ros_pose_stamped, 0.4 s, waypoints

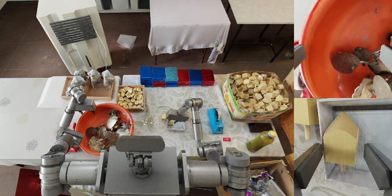R 445 -191 42, 2 26 -97, -5 -96 -26, 46. L 452 427 172, 0 2 -100, -1 -100 -2, 80. Camera -130 -37 1306, 53 3 -85, 1 -100 -2
right_pose: {position: {x: 0.4448, y: -0.1911, z: 0.0419}, orientation: {x: -0.991, y: 0.026, z: -0.008, w: 0.131}}
right_gripper: {position: 0.0457}
left_pose: {position: {x: 0.4521, y: 0.4274, z: 0.1724}, orientation: {x: -1.000, y: 0.005, z: 0.002, w: 0.008}}
left_gripper: {position: 0.0800}

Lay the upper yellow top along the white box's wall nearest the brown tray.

right_pose: {position: {x: 0.4431, y: -0.1906, z: 0.0683}, orientation: {x: -0.991, y: 0.026, z: -0.008, w: 0.131}}
right_gripper: {position: 0.0545}
left_pose: {position: {x: 0.4520, y: 0.4274, z: 0.1725}, orientation: {x: -1.000, y: 0.005, z: 0.001, w: 0.008}}
left_gripper: {position: 0.0791}
